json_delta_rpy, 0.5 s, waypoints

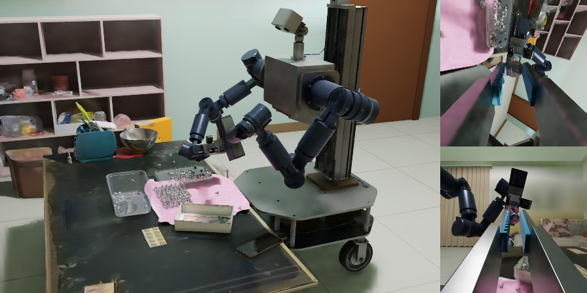R 360 6 209, 4 88 48, 100 -4 -1, 12. L 359 63 234, -4 -88 -47, 19 -47 86, 20. Camera 958 1674 848, -33 -88 -34, -94 35 0

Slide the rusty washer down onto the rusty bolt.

{"right": {"position": {"x": -0.3, "y": 0.3, "z": 0.3}, "rotation": {"roll": 0.0, "pitch": 0.0, "yaw": 0.1}, "grip": 0.00}, "left": {"position": {"x": 2.6, "y": -6.9, "z": -1.9}, "rotation": {"roll": 0.1, "pitch": 0.0, "yaw": -0.3}, "grip": 0.10}}
